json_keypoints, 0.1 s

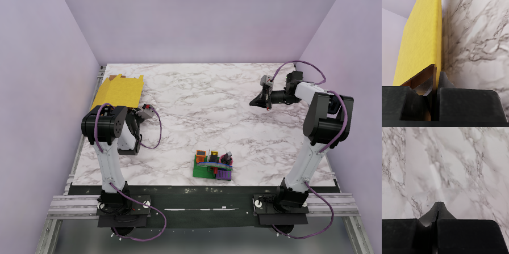R 438 -247 87, 27 87 -41, 96 -29 1, 0. L 438 344 31, 97 13 -19, -8 -56 -82, 3. Camera -107 49 848, 48 -1 -88, -1 -100 0
{"right": {"points": [405.9, -352.0, 135.6, 428.2, -244.2, 86.8, 447.4, -250.0, 86.9]}, "left": {"points": [321.0, 327.7, 53.5, 436.9, 337.3, 21.7, 438.7, 350.0, 40.4]}}

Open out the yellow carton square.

{"left": {"points": [318.5, 324.2, 50.5, 434.1, 334.8, 18.2, 435.8, 346.3, 34.5]}}
